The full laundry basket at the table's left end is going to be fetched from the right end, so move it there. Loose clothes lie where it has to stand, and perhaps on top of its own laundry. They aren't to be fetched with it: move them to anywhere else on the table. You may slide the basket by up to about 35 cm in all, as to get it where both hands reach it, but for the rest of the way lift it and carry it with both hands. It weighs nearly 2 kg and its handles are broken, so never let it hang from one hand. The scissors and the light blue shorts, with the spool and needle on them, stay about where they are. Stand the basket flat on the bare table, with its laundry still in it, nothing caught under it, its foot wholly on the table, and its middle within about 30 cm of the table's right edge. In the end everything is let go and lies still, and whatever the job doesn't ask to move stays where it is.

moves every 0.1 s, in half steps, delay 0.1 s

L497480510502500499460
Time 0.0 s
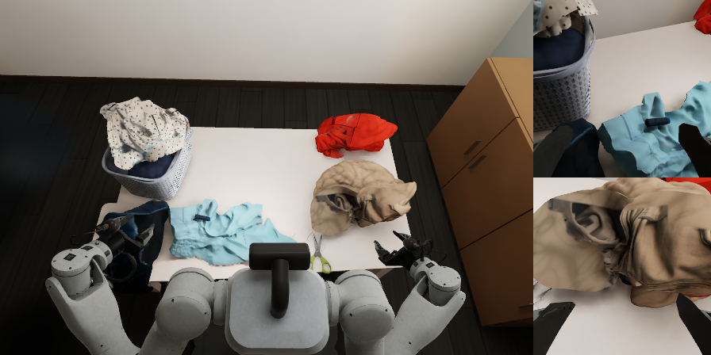C559 R608768350469557576592499538082e576751245 L408736349531557576593497464083e423739243

L494460519504500499460
L486426533509502501475
L483406542511502500494e430456529
L480396558511502500500e421446539
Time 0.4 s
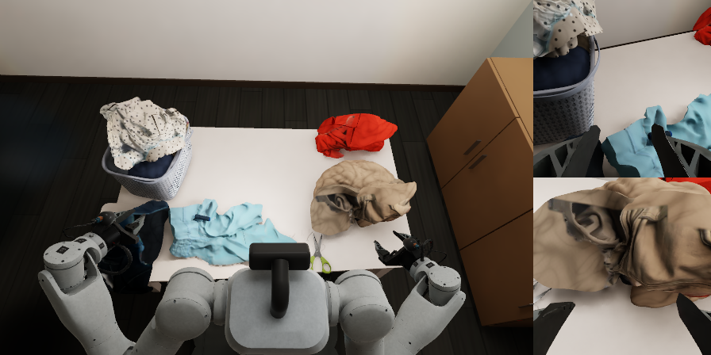C559 R608768350469557576592499538082e576751245 L406722355532551579593498463044e415735248

L476404564509502501500
L470414583507488502500
L465426598501474502500
L463456609492466503500e433364520
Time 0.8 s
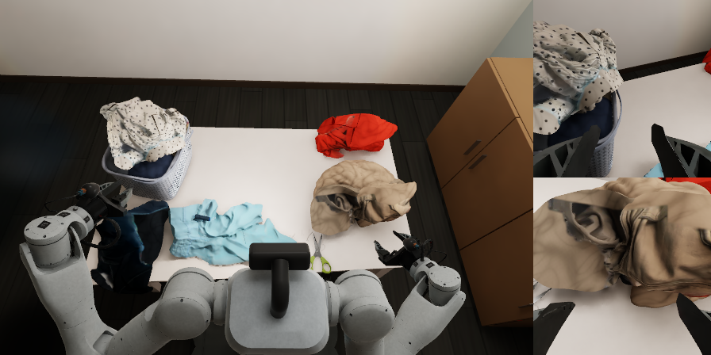C559 R608768350469557576592499538082e576751245 L401705368528546584595500468043e402724254

L461470622490464502500e439382556
L464476619490466502500e447408578
L470476611492470503500e458430591
L482484579494482502500
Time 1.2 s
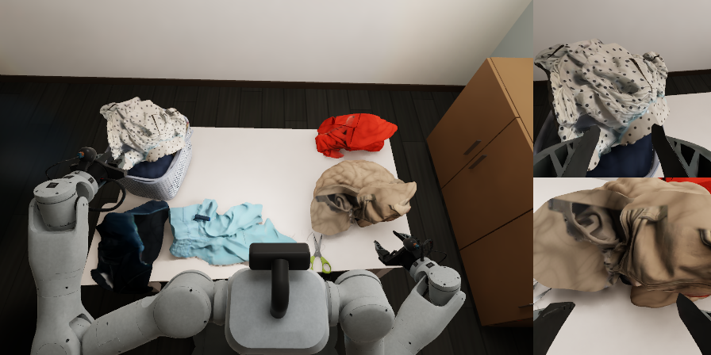C559 R608768350469557576592499538082e576751245 L392698389507550586600499493043e392704262

L492486550498490501500
L494490524500494500500
L501496508
hold
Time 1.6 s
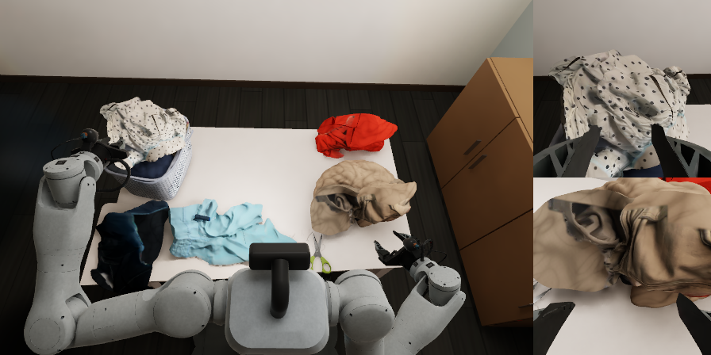C559 R608768350469557576592499538082e576751245 L390696398500551586600500500043e389699271

hold
hold
L503506520498496501500
L505510543494494500500
L512520574489492500500
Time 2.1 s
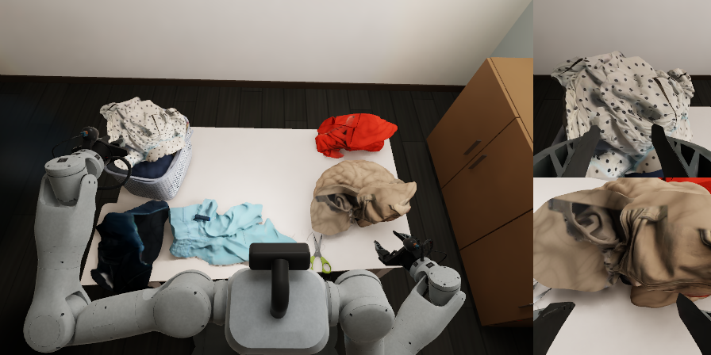C559 R608768350469557576592499538082e576751245 L390696401498552585600500502043e389697274

L511524596489488500500
L516530598487490500500
L516528592485490501500
L512522570490492502500
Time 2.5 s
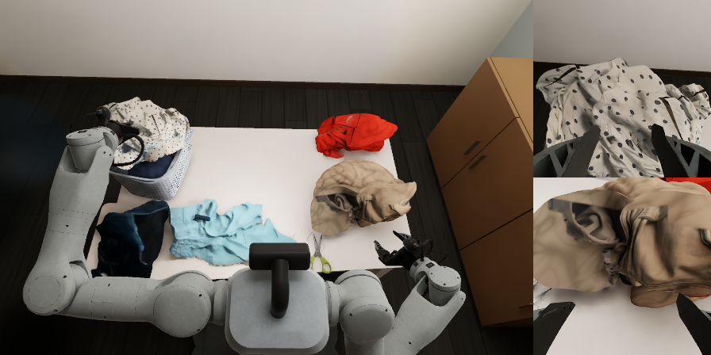C559 R608768350469557576592499538082e576751245 L392700419492558581599499511043e389687290

L512516551494496500500e515454548
L502512525e509468520
L498490505
L501488502
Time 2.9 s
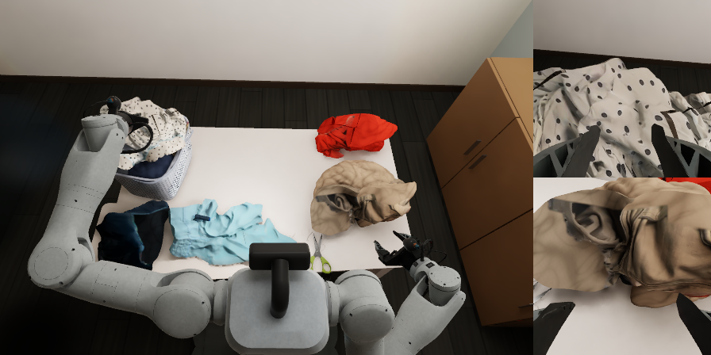C559 R608768350469557576592499538082e576751245 L393704427489562578599500514043e391680299

hold
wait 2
L487514517498500507500
L476530534498500513500
L471548542495500517500
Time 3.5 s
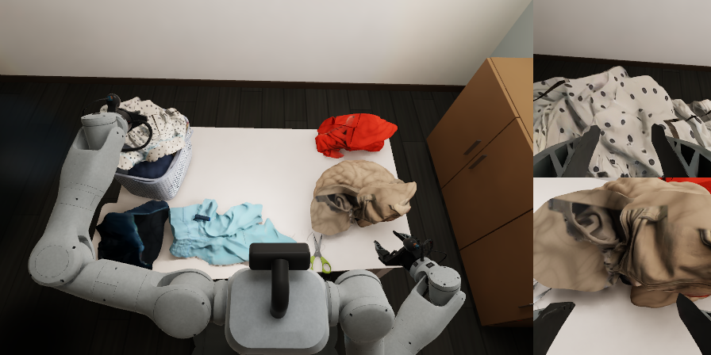C559 R608768350469557576592499538082e576751245 L391704431486561578599504514043e392679302

L469554545495500517500
L478550533496500512500
L488546519
L494540513
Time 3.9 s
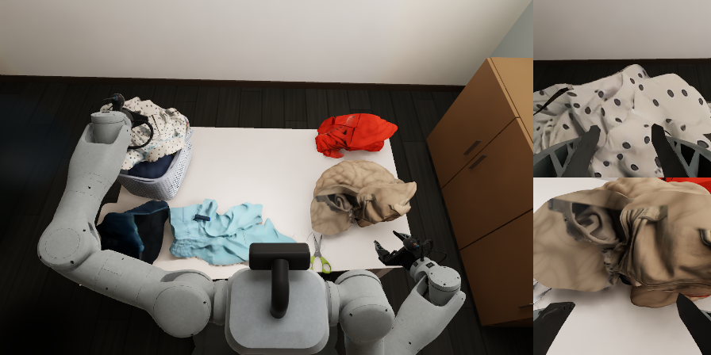C559 R608768350469557576592499538082e576751245 L386713438482561577598512514043e394678308

L497538510
L498526505498500501460
L497518499498500501460
L494514496498498501472
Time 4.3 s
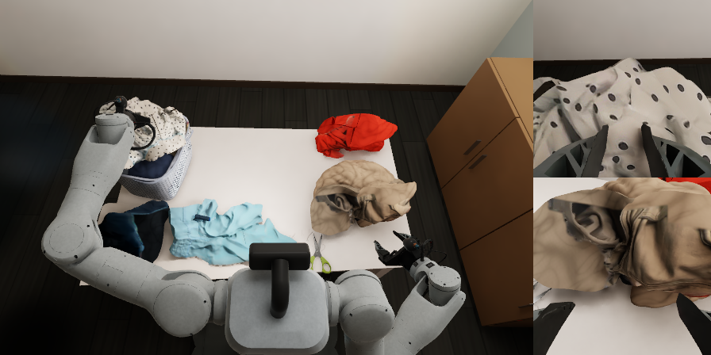C559 R608768350469557576592499538082e576751245 L386716440481560578598512514015e395678309

L499514496497500499486
L499512496497500499486
L499512496497500499486
L499510496
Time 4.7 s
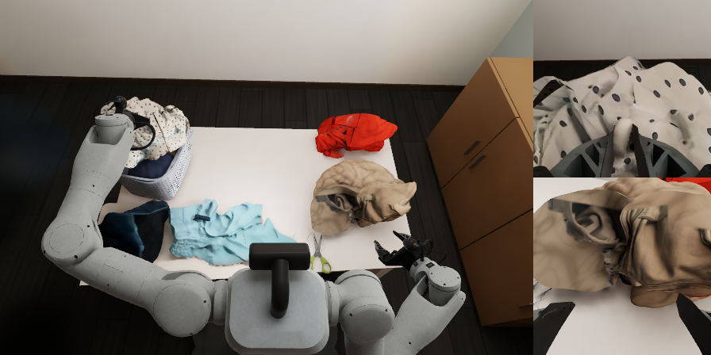C559 R608768350469557576592499538082e576751245 L386717440482560578598512514014e395679309

L499510496
L499510496
L499510496
L498484494501504497490
L499458492505508496490
L495410487512512493490
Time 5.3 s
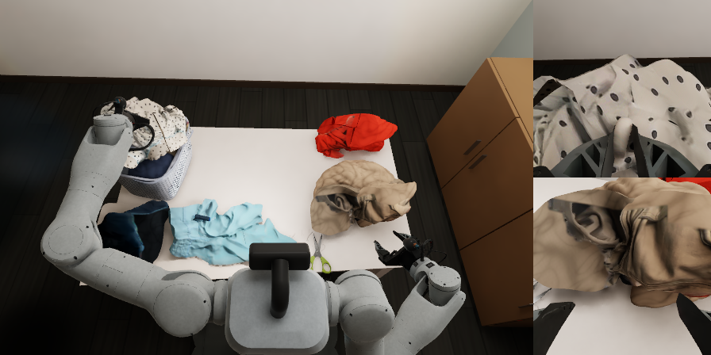C559 R608768350469557576592499538082e576751245 L386716439484561578599511512014e394679308

L495372485518516491490
L489366457520520491490
L485374429522522490490
L482418396512520491490
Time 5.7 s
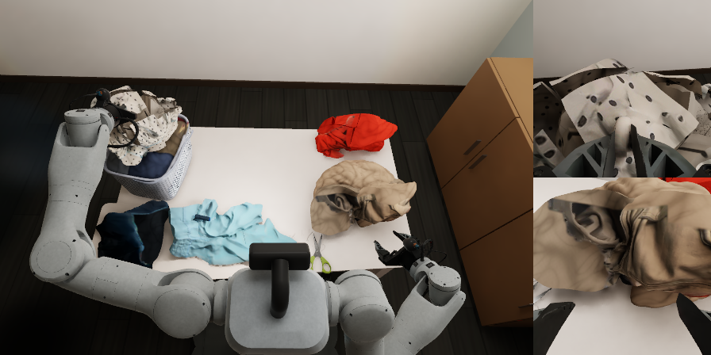C559 R608768350469557576592499538082e576751245 L386697432499555584600505498012e392680300

L485452376505520496490
L486478371503520497490
L485488369503518497490
L485502369501518497490
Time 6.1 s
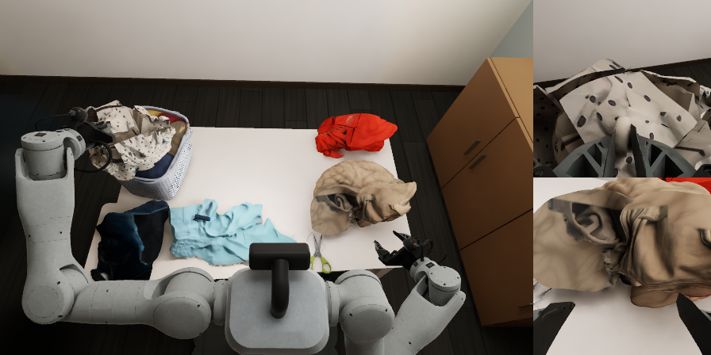C559 R608768350469557576592499538082e576751245 L383693403515556582598502480012e389693281

L486512371499518498490
L485540376496518499490
L486554379494520500490
L486572403490514502490e521546446
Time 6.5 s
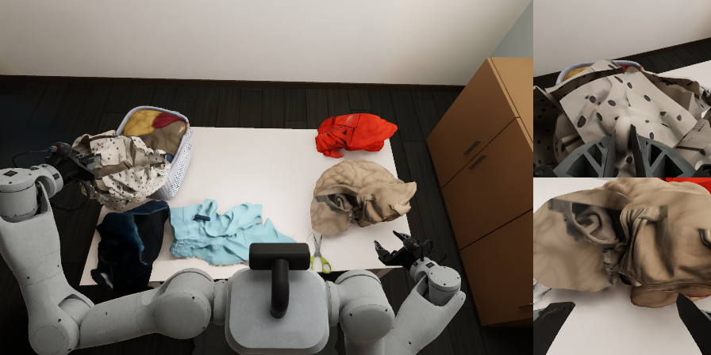C559 R608768350469557576592499538082e576751245 L382700377528558576594501465012e391704268

L488582426491510503490e522542454
L500564458494508502490
L498548477496504501490
L499522492
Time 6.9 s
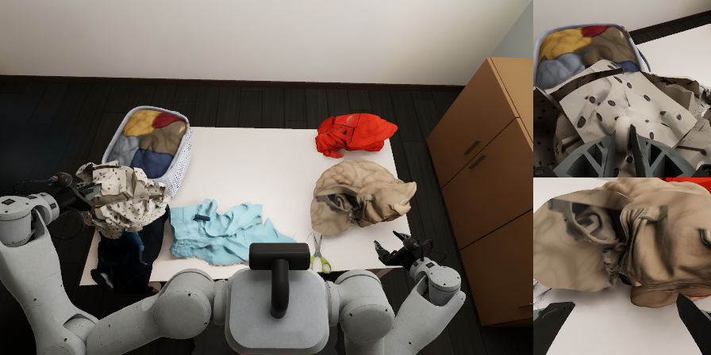C559 R608768350469557576592499538082e576751245 L381713367531563571592500460012e394710261

L497504497
L498494501
L498494501
L498494501
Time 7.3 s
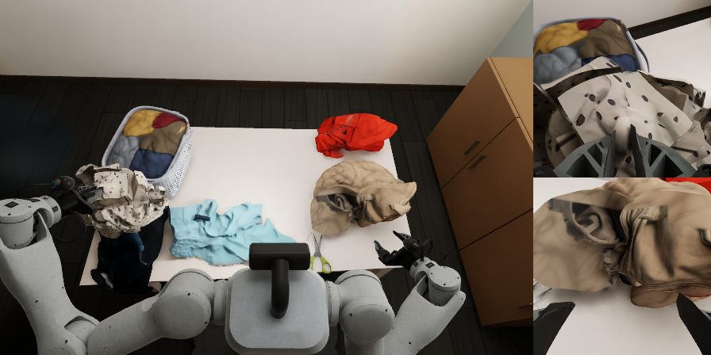C559 R608768350469557576592499538082e576751245 L381716367532563571591500459012e394711260

L498494501
hold
hold
hold
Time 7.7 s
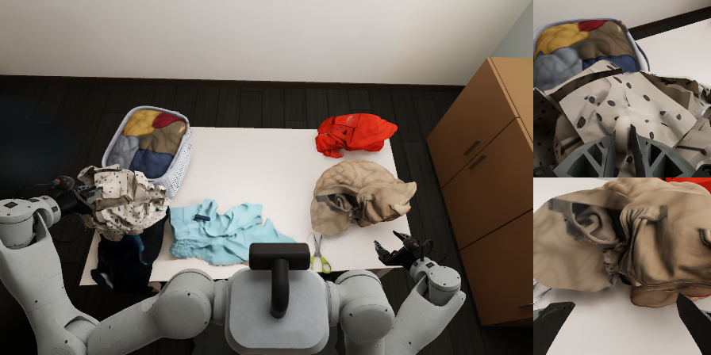C559 R608768350469557576592499538082e576751245 L380715367531563571591501459012e394711260

hold
hold
hold
hold
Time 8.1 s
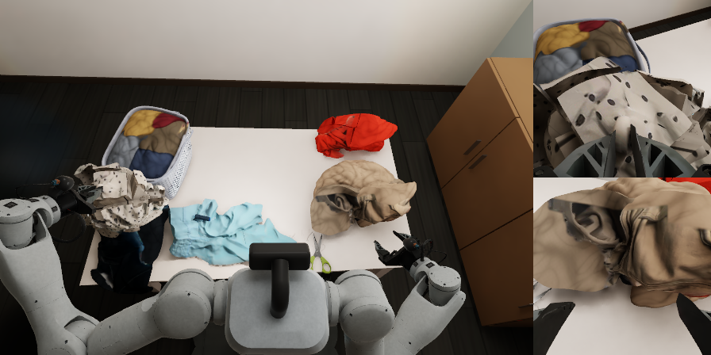C559 R608768350469557576592499538082e576751245 L380715367531563571591501459012e394711260

hold
hold
hold
hold
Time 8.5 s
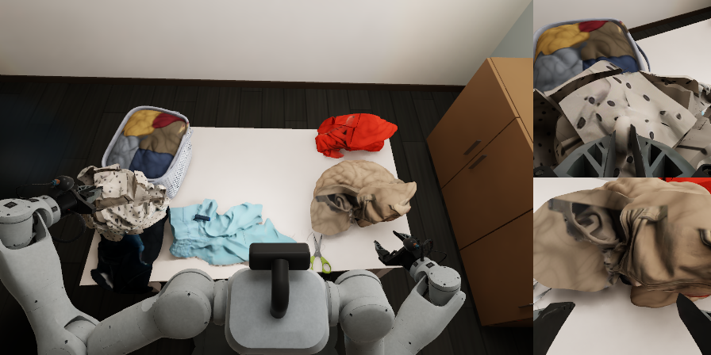C559 R608768350469557576592499538082e576751245 L380715367531563571591501459012e394711260

hold
hold
hold
hold
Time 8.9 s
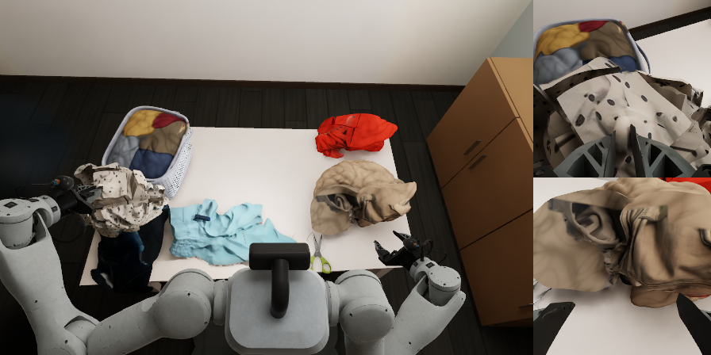C559 R608768350469557576592499538082e576751245 L380715367531563571591501459012e394711260

hold
hold
hold
hold
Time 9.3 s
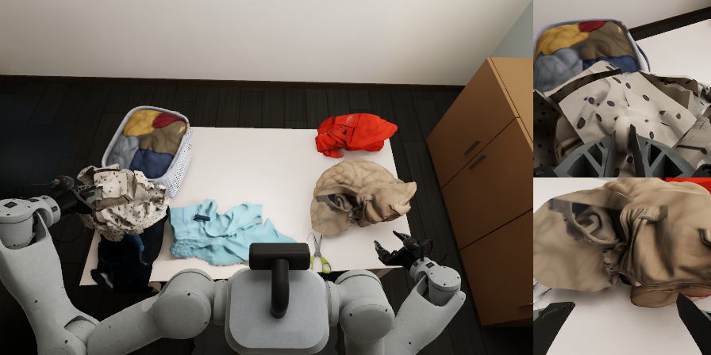C559 R608768350469557576592499538082e576751245 L380715367531563571591501459012e394711260

hold
hold
hold
hold
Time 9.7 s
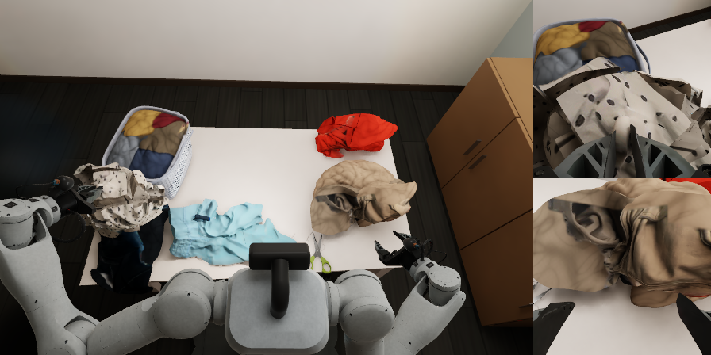C559 R608768350469557576592499538082e576751245 L380715367531563571591501459012e394711260

hold
hold
hold
hold
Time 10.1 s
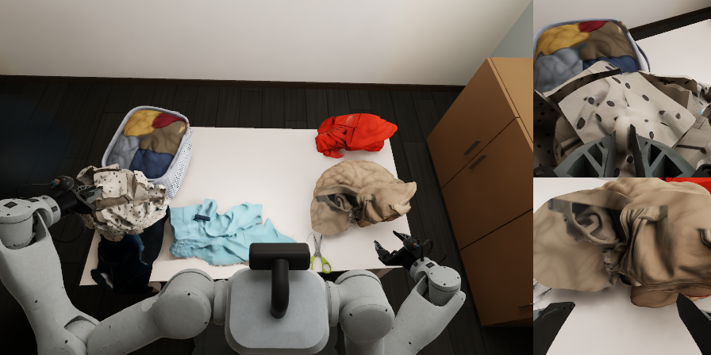C559 R608768350469557576592499538082e576751245 L380715367531563571591501459012e394711260

hold
hold
hold
hold
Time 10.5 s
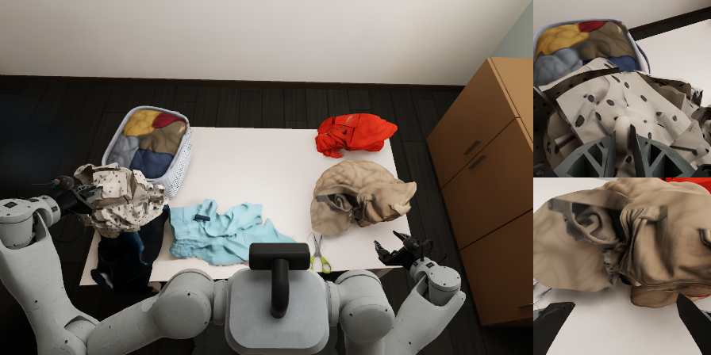C559 R608768350469557576592499538082e576751245 L380715367531563571591501459011e394711259

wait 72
L501526497498500501490
L500550494496502501490
L500572489
L500582487496502499490
L502586487494504500490
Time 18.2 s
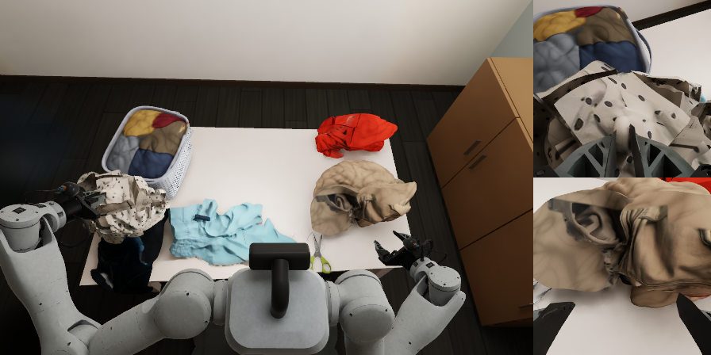C559 R608768350469557576592499538082e576751245 L380725366531565570591501458011e396713257

L502584489494504500490
L500588487496502499490
L497590486496502499490
L499586485494504500490e506500487
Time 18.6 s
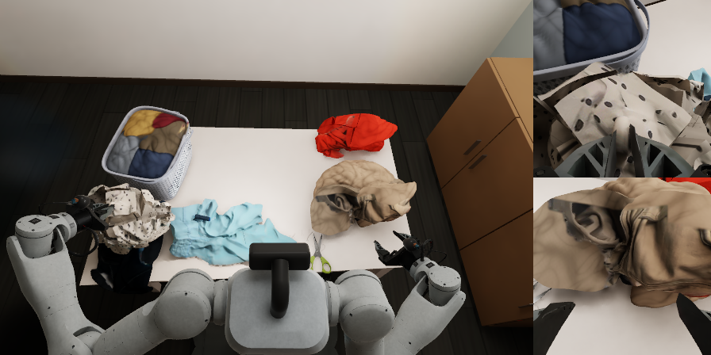C559 R608768350469557576592499538082e576751245 L380742363533567567589501455011e398717254

L500584487494504500490e505498490
L502572487494502500490
L500556489
L500532494498500501539
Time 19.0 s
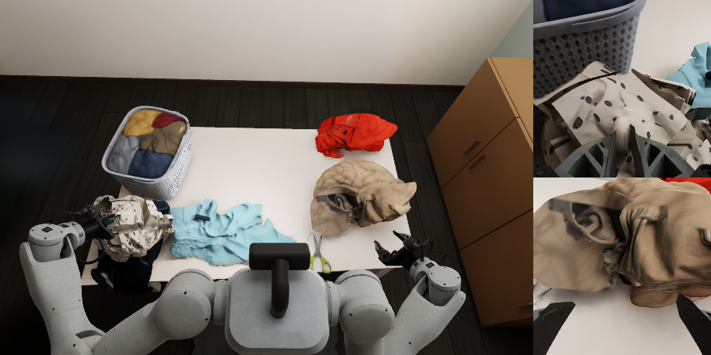C559 R608768350469557576592499538082e576751245 L380758362534569564588501453011e400717253

L501516496497500499539
L501504497500500500530
L500504500500500500510
hold
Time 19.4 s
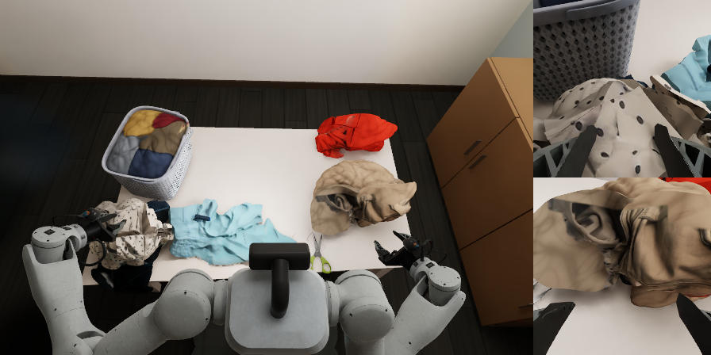C559 R608768350469557576592499538082e576751245 L380760361534569564588500453048e400718253

hold
hold
hold
hold
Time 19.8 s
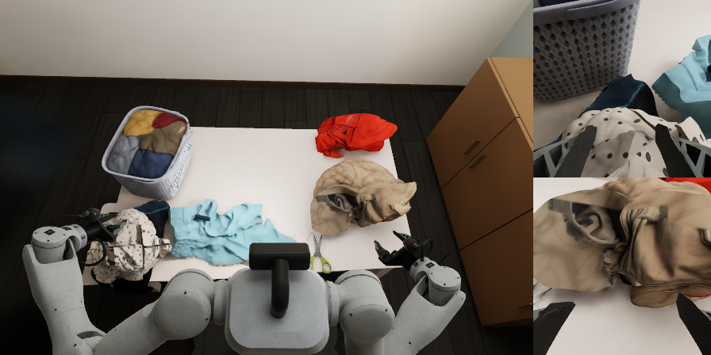C559 R608768350469557576592499538082e576751245 L380760361534569564588500453049e400718253

hold
hold
hold
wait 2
R498490507494496502461 L496476506502496499484
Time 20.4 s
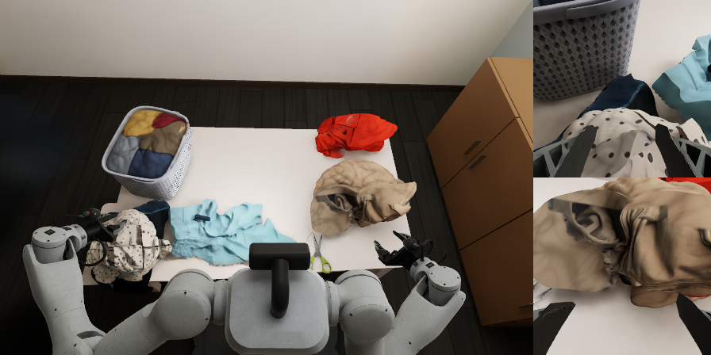C559 R608768350469557576592499538082e577751245 L380760361534569564588500453049e400718253

R497480516486490503461 L493454511502490499484
R496468529478482504475e615454512 L484424533506482498491
R494462536472478506494e640432524 L477408553508476497500
R493464541465474504500 L468416582511478502500
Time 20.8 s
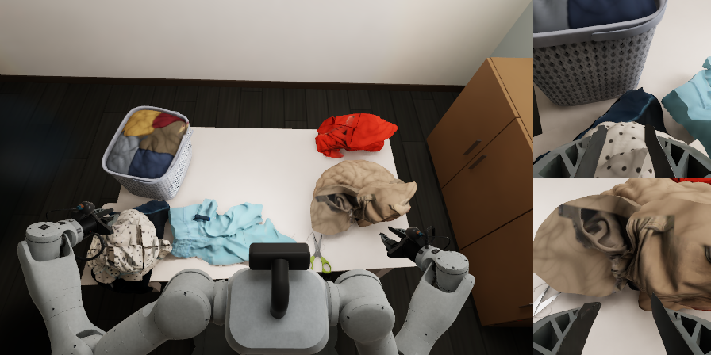C559 R607762355461564567589506546044e592745249 L377750365528568568593499463033e399717255

R490464548464472507500 L463434603511480507500
R491466565471486502500 L461468616509482507500
R493472575479502495500e580418573 L461488622508486510500
R487486588491520488500e560412542 L463504622505486509500
